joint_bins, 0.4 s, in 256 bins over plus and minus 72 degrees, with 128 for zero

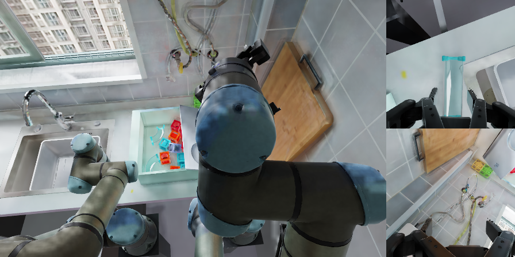R joints 82 -140 86 -96 -94 -40, 200 -124 921, 84 -18 -51, -18 79 -58, 88. L joints 89 -109 150 -131 -91 22, 255 337 255, 0 0 -100, 38 92 0, 52. Camera -171 -22 1266, 54 -3 -84, -9 -100 -2

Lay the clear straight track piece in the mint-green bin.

128 128 128 128 128 128 255 128 137 132 116 128 128 151
